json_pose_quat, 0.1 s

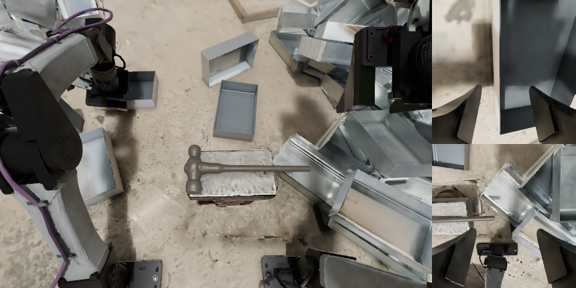R 273 -266 302, 45 -1 -89, -2 -100 0, 87. L 496 282 50, 21 34 -92, 97 2 23, 68. Camera 78 1 559, 44 -3 -90, -2 -100 2
{"right": {"position": [0.273, -0.266, 0.302], "rotation": [0.002, 0.972, -0.011, 0.234], "gripper": 0.087}, "left": {"position": [0.496, 0.282, 0.050], "rotation": [0.043, -0.669, -0.714, -0.201], "gripper": 0.068}}

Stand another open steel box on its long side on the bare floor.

{"left": {"position": [0.486, 0.285, 0.025], "rotation": [0.061, -0.678, -0.710, -0.181]}}
